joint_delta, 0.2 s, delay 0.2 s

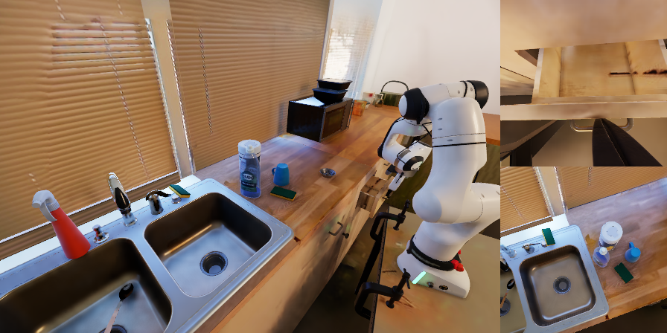R joints -52 31 -23 -131 53 153 -62, 122 -506 109, 19 -3 -98, -20 -98 -1, 0. Camera 250 736 855, 48 -73 -49, -84 -54 -1

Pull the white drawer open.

R450489495466509514433500
